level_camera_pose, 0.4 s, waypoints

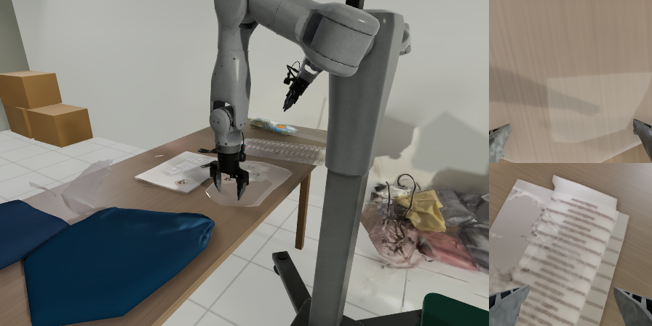R 189 325 1407, -50 87 2, 5 0 100, 55. L -52 488 881, -3 100 1, 78 2 -62, 82. Camera 510, 0 39 92, 100 -1 0
R547581602450587502505500600055 L487622470497600501578502438082

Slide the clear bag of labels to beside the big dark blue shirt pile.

L483623458497600496577500436082
